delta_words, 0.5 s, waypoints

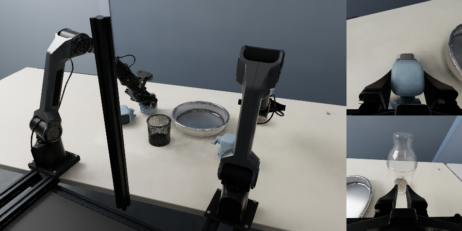R 337 526 989, 27 42 87, 95 0 -30, 19. L -114 602 1141, 36 78 52, 82 1 -57, 60. Camera 649, 0 50 86, 100 0 0

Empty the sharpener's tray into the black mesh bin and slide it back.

R left 98 up 16 near 20 tipnear 7 ccw 3 tipleft 19 L left 2 up 46 near 9 tipnear 6 ccw 6 tipright 3 close 41
